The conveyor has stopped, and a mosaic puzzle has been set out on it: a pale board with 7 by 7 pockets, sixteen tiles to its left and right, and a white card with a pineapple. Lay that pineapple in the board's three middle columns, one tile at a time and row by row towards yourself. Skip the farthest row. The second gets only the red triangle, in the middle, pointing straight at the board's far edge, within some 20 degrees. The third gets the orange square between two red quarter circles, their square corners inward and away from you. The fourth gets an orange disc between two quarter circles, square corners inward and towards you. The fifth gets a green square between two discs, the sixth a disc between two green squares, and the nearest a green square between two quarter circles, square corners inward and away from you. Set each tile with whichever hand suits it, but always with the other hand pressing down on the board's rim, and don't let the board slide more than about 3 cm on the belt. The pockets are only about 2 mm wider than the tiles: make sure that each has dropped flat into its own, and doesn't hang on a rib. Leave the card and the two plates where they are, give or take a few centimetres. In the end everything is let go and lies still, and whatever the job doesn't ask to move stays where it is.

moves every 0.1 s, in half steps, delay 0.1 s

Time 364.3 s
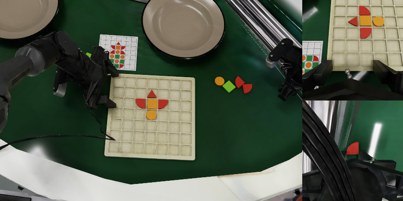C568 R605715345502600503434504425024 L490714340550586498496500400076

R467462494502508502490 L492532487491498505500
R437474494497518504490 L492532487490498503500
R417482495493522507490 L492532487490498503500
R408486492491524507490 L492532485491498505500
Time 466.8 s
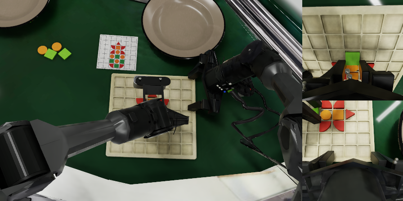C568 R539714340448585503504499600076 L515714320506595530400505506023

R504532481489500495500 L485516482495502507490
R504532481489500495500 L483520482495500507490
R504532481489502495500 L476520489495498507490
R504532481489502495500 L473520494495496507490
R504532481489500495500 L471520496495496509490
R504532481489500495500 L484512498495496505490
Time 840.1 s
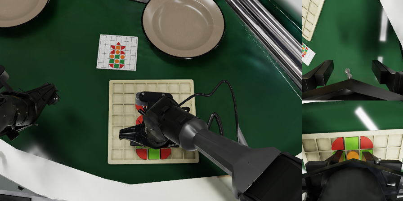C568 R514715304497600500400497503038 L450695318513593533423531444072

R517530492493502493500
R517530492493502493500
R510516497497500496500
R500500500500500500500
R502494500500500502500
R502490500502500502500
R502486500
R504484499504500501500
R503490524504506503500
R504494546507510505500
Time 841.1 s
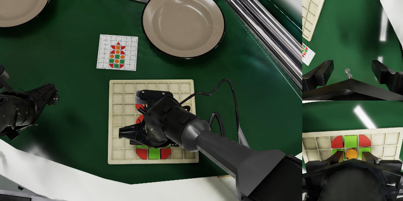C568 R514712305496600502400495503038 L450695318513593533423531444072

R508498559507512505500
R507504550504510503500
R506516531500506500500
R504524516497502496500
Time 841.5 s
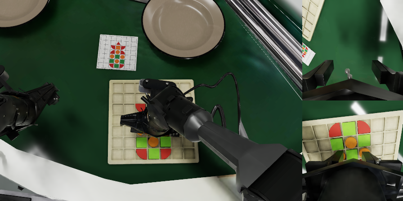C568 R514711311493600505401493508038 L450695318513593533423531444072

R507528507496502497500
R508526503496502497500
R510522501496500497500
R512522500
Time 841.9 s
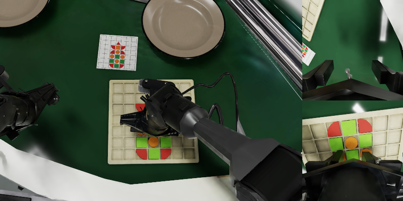C568 R514714312495600503401495509038 L450695318513593533423531444072

R514526498495500495500
R516528496495500495500
R518530496493500493500
R517534494493502493500
R517534492493502493500
R517534494493502493500
R517534494493500493500
R517534492493500493500
R517534494493500495500
R517532494493502495500
R517534494493500493500
R519534493493500493500
R517534494493500493500
R517534494493502495500
R517534494493502495500
R517534494493500493500
R519534493493500493500
R510516497497500496500
R500500500500500500500
R500494498
R502490498502500502500
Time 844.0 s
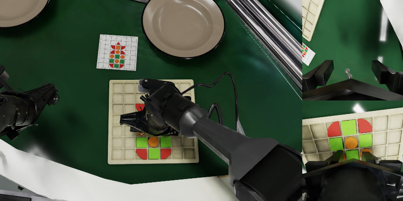C568 R514714312495600502401495509038 L450695318513593533423531444072

R502486498
R502482500504500503500
R480488503500490498462
R462494505495482495462
R454498506495478493478
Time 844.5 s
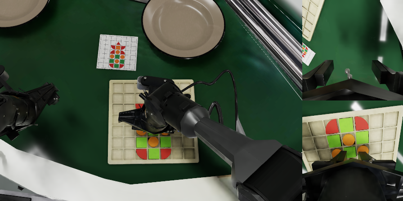C568 R512712313494600504401493508014 L450695318513593533423531444072

R474504499495482493500
R492506497497490494500
R504512499497494494500
R506520499495496495500
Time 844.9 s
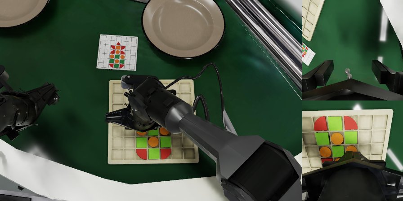C568 R506712313496600502400496500000 L450695318513593533423531444072

R508524497495496493500
R511524494495496493500
R511520492495496495500
R513520492495496493500
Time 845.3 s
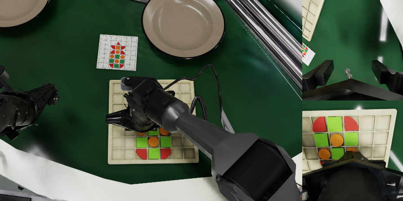C568 R506715313497600500400497500000 L450695318513593533423531444072

R515526490493496493500
R515526488493496493500
R517530488493496491500
R518534485491496491500
R518532485491496491500
R518532485493496491500
R518532485491496491500
R518532485491498491500
R518532485493498491500
R518532485493498491500
R518532485491498491500
R518532485491498491500
R518532485493498491500
R518532485493498491500
R518532485493498491500
R518532485493498491500
R518532485493498491500
R509516493496498497500
R500500500500500500500
R500494500
R502490498502500502500
R502486498
R504482497
R526484517502498500500
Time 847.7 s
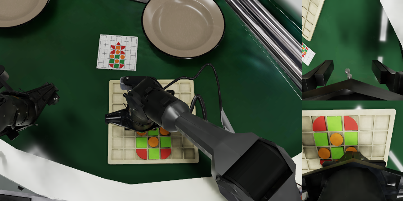C568 R506714313497600500400497500000 L450695318513593533423531444072

R545488532
R556492541
R554494539
R535504524499496496500
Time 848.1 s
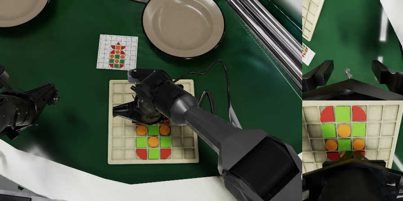C568 R511713318496600501400496500000 L450695318513593533423531444072

R519512510497496496500
R512520500495496495500
R514522498493498495500
R514520498495498495500
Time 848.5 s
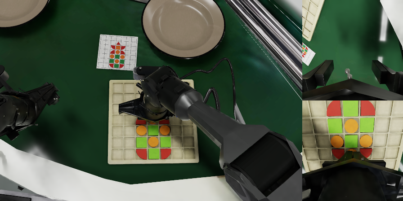C568 R513714320497600500400497499000 L450695318513593533423531444072

R516520496495498495500
R517524494493498493500
R517524494493498493500
R519528491493500493500
R521532491491500493500
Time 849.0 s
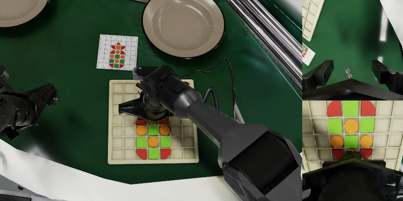C568 R514715320498600499400498499000 L450695318513593533423531444072

R519532491493500493500
R521530491493498493500
R521530491493498493500
R521530489491498493500
R521530489491498493500
R521530489491498493500
R519530491493500493500
R519530491493500493500
R519528491493500493500
R519528491493500493500
R519528491493500493500
R519528491493500493500
R519528491493500493500
R519528491493500493500
R519528491493500493500
R519530491493500493500
R519528491493500493500
R519528491493500493500
R509514495497500496500
R500500500500500500500
R502494500
R504488497502500502500
R502484498
R502480500
R506480501504500501538
R509480505504500501538
R509482505504500501527
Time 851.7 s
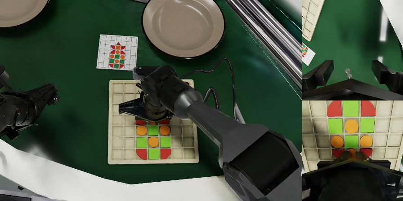C568 R514714320498600499400498499021 L450695318513593533423531444072

R507484505504500501508
R506492503502498500500
R506502503
R508508501500498498500
R510514499497500496500
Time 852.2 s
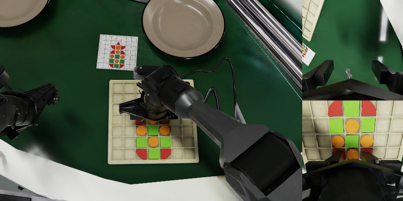C568 R514714320498600499400498499038 L450695318513593533423531444072

R510514497
R511518494495500495500
R513524494495500495500
R513524492495500495500
R515526492493500493500
R517530490493500493500
R517530490493500493500
R517530490493500493500
R517530490493500493500
R517528490493500493500
R517530490493500493500
R517530490493500493500
R517530490493500493500
R517528490493500493500
R517528490493500493500
R517530490493500493500
R517530490493500493500
R517528490493500493500
R517528490493500493500
R507514495497500496500
R500496500500500500500
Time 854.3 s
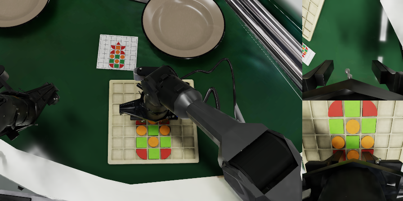C568 R514715319498600498400498499038 L450695318513593533423531444072

R502492500502500502500
R502486500
R502484500504500501500
R502480498
R503478524
R504480544
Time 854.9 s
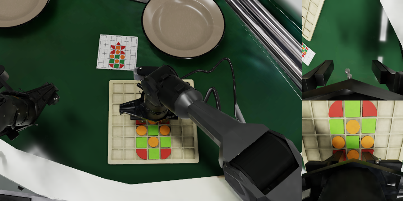C568 R514714320498600498400498499038 L450695318513593533423531444072

R504480558506498501500
R508484543
R507494523502498500500
R506504511500498498500
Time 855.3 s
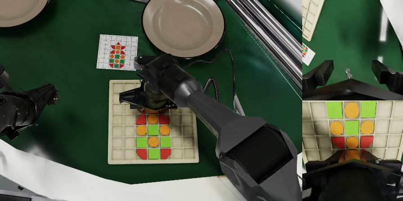C568 R514714326497600500400497499038 L450695318513593533423531444072

R506508503497498496500
R508510501
R510514499497500496500
R512518496495500495500
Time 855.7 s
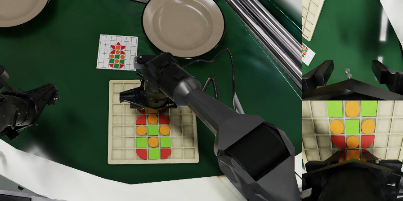C568 R514715327498600499400498499038 L450695318513593533423531444072

R513522494493500495500
R513522494495500495500
R515526492495500495500
R517530490493500493500
R517530490493500493500
R517528490493500493500
R517528490493500493500
R517528490493500493500
R515528492493500495500
R515528492493500495500
R515528492493500493500
R515528490493500493500
R515528492493500495500
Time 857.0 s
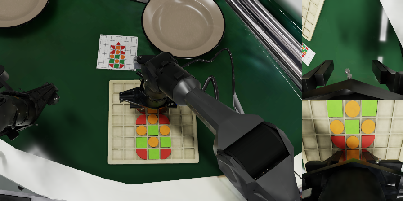C568 R514715327498600498400498499038 L450695318513593533423531444072

R515528490495500495500
R517528490493500493500
R517530490493500493500
R517530490493500493500
R507514495497500496500
R500500500500500500500
R502488498502500502500
R502474498504500503500
R502466498506500503500
R502458498507500505500
R500454500509500505500
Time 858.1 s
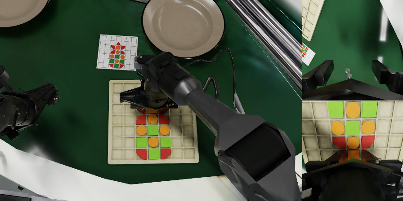C568 R514714326498600499400498499038 L450695318513593533423531444072

R500456502509500505500
R500468502507500505500
R502476500
R502480500
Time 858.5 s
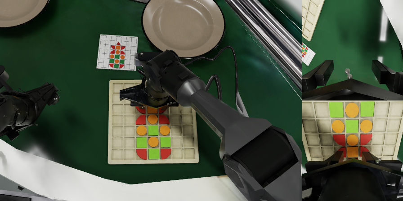C568 R514710327496600501400496499038 L450695318513593533423531444072

R502482502
R500480502
R500480502
R501480504
R500480502
R502480502
R501480504
R500482502
R501482504
R502482502
R527474492506498501506
R554464481506494501506
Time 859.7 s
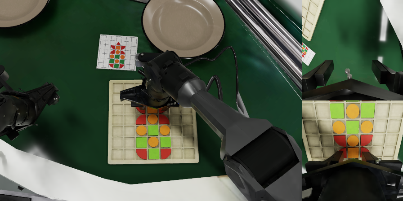C568 R515710326497600501400497499039 L450695318513593533423531444072

R571458474508492503500
R577458476513492504506
R577462476513492504506
R577466476513492504500
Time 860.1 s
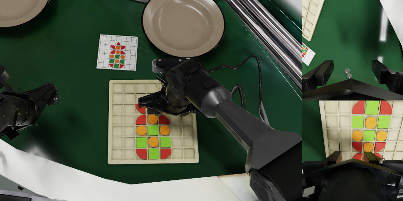C568 R526705320496600502400496496047 L450695318513593533423531444072

R577470474514492502506
R577472474514494502506
R575476474516496502500
R577478476516496502506
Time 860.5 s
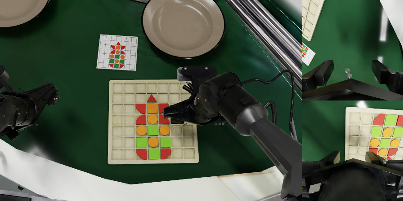C568 R539700315494600507400495492054 L450695318513593533423531444072

R579482475518498502506
R577484476518498500500
R577488476520500499506
R578490478520502497506
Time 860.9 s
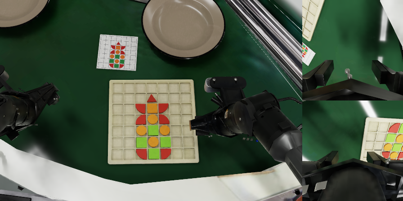C568 R552697309493599515401494492060 L450695318513593533423531444072

R572492480520504497500
R551496489516502498500
R544498494514502496506
R540498497514502496506
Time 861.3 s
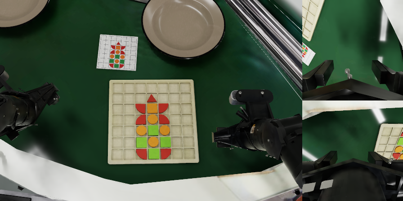C568 R562695304494597523400495494066 L450695318513593533423531444072

R538500497514504496500
R532500500512502496500
R527502503510502497500
R523502505510502497500
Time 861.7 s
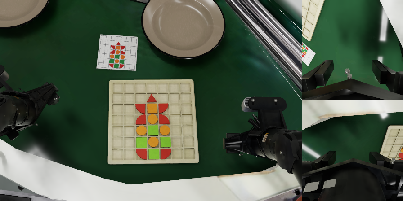C568 R567695301495596528400496496069 L450695318513593533423531444072

R521502505510502497500
R521502505510502497500
R521502507508500497500
R519502508508500497500
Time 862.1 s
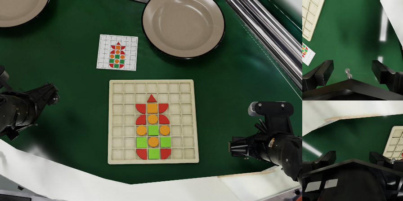C568 R570694300497595531400497498069 L450695318513593533423531444072

R511502511506500497500
R506502513
R504504514
R504504514
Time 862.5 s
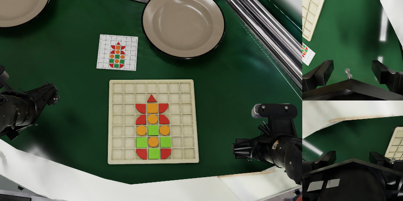C568 R572694299497595532400498498069 L450695318513593533423531444072

R504504514
R504504514
R504504514
R504504512
R503504508
R503504504
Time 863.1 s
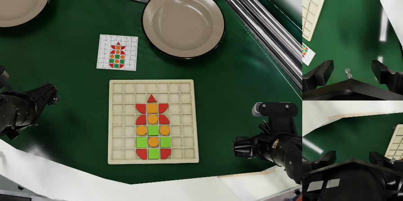C568 R572694300497594534400498498069 L450695318513593533423531444072

R500504502
R500504502
R500504502
hold
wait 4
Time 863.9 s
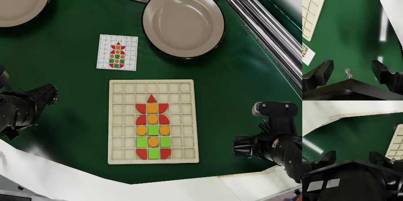C568 R572694301498594534400498498069 L450695318513593533423531444072

hold
hold
hold
hold
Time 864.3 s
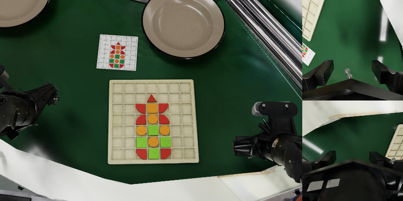C568 R572695301498594534400498498069 L450695318513593533423531444072

hold
hold
hold
hold
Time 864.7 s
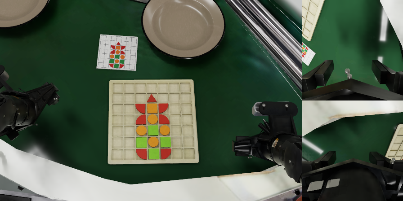C568 R572695301498594534400498498069 L450695318513593533423531444072

hold
hold
hold
hold
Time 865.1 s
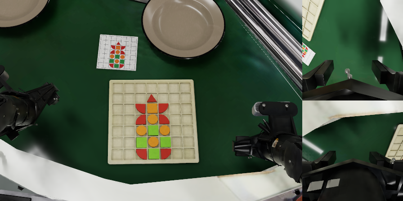C568 R572695301498594534400498498069 L450695318513593533423531444072

done
